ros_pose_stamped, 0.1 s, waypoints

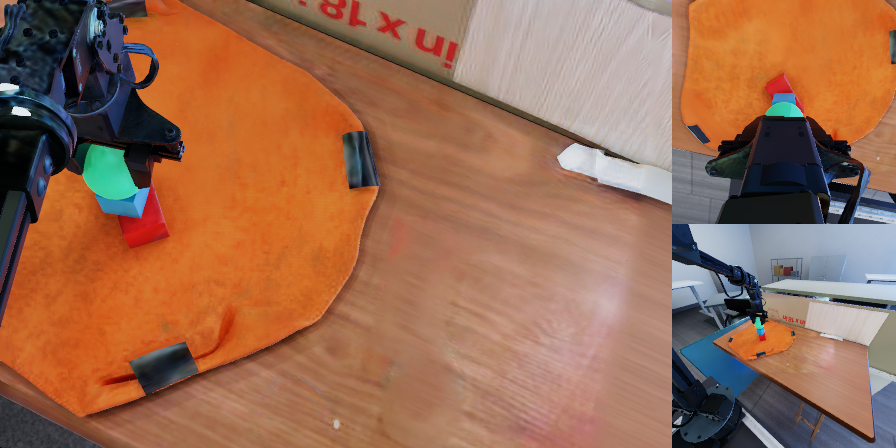R 292 124 98, -1 2 -100, 26 -97 -2, 35. Camera 99 -131 743, 31 16 -94, 45 -89 0
pose: {position: {x: 0.2916, y: 0.1241, z: 0.0975}, orientation: {x: -0.991, y: -0.130, z: 0.004, w: 0.009}}
gripper: {position: 0.0353}

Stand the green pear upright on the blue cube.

pose: {position: {x: 0.2912, y: 0.1261, z: 0.0978}, orientation: {x: -0.991, y: -0.130, z: 0.001, w: 0.010}}
gripper: {position: 0.0101}
